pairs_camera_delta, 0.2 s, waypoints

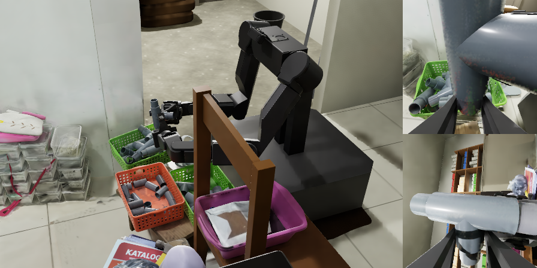R -154 -76 1863, -27 21 -94, 6 98 20, 36. L -176 -9 1884, -36 -25 90, 91 -28 29, 28. Camera 1279, 0 -83 -56

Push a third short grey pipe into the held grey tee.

R: position x=+0 y=+0 z=+0 rotation rx=+0.0 ry=+0.0 rz=+0.1 grip=-36 | L: position x=-6 y=-15 z=-8 rotation rx=+0.0 ry=-1.0 rz=+2.3 grip=-28
